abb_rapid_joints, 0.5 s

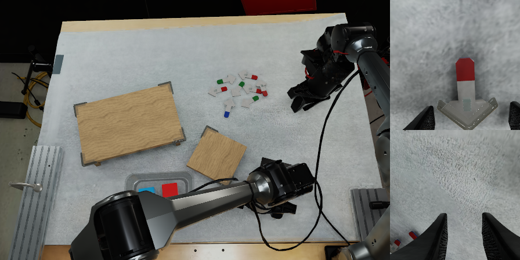R joints 3 116 -90 82 -20 -34, 371 -207 72, -22 31 -92, 30 -88 -37, 29. L joints -68 113 -78 61 0 -62, 134 -84 18, 0 -1 -100, -28 -96 1, 60. Camera 18 48 837, 36 2 -93, -1 -100 -2
T_ROB_R: MoveAbsJ [3.1,115.6,-89.8,81.6,-19.8,-33.7], vmax, fine, tool0;
T_ROB_R: g_MoveTo 28.8;
T_ROB_L: MoveAbsJ [-68.4,112.8,-77.8,60.9,-0.2,-61.7], vmax, fine, tool0;
T_ROB_L: g_MoveTo 59.9;

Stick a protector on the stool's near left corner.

T_ROB_R: MoveAbsJ [3.7,115.3,-89.9,81.1,-21.1,-35.8], vmax, fine, tool0;
T_ROB_R: g_MoveTo 29.1;
T_ROB_L: MoveAbsJ [-68.4,112.5,-77.0,60.4,-0.3,-61.7], vmax, fine, tool0;
T_ROB_L: g_MoveTo 19.9;
